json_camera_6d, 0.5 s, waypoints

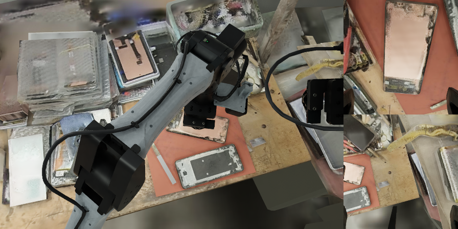R 279 -28 549, 0 -12 99, 100 -2 0, 98. L 67 -15 763, 3 35 94, -13 93 -34, 90. Camera 800, 0 -38 -93
{"right": {"position": [0.279, -0.028, 0.549], "rotation": [-0.024, -0.993, -0.116, 1.000, -0.024, 0.000], "gripper": 0.098}, "left": {"position": [0.067, -0.015, 0.763], "rotation": [0.992, 0.109, -0.067, -0.126, 0.931, -0.342], "gripper": 0.090}}

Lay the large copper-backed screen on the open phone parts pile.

{"right": {"position": [0.279, -0.028, 0.549], "rotation": [-0.024, -0.993, -0.116, 1.000, -0.024, 0.000], "gripper": 0.098}, "left": {"position": [0.072, 0.000, 0.794], "rotation": [0.975, 0.207, -0.078, -0.221, 0.900, -0.375], "gripper": 0.089}}
